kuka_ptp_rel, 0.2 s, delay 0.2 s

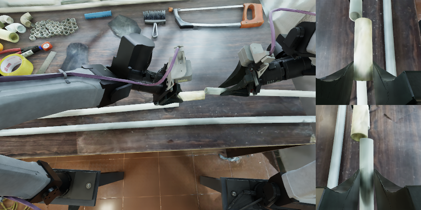R joints -4 110 72 -75 -63 -114, 293 -185 91, -10 90 -42, 99 11 -1, 21. L joints -40 100 56 7 41 25, 269 -53 92, 5 -89 -46, -100 -6 3, 28. Camera 59 -8 540, 37 5 -93, 5 -100 -3

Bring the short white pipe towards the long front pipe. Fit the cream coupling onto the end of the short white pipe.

R: GRIP(0.0)
L: PTP_REL {A1 0.01, A2 0.10, A3 -0.11, A4 0.31, A5 -0.05, A6 -0.29}
L: GRIP(0.0)
